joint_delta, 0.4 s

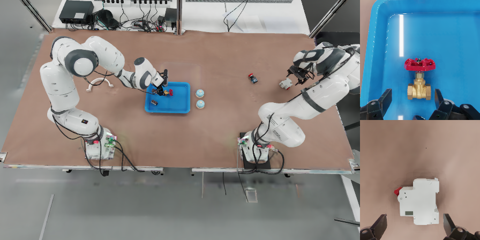R joints -55 28 19 -117 -15 141 -148, 479 -872 55, -2 0 -100, 83 56 -1, 84. L joints -19 24 -28 -137 -25 174 71, 367 108 40, 2 -35 -94, -100 -1 -2, 65. Camera -313 -11 1170, 37 0 -93, 2 -100 1

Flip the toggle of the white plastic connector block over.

R497528503501474532521500 L549356481490491357490501
